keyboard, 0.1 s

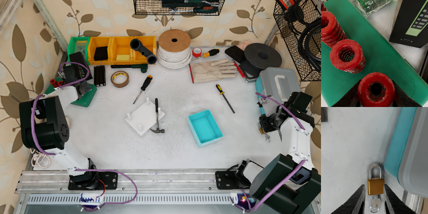R 422 746 341, 10 89 44, 94 -23 24, 20. L -438 765 540, -40 72 56, 81 0 59, 29. Camera 840, -3 87 49, 100 4 0

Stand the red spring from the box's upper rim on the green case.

R> d2 s1 i1 q1 z2 L> x7
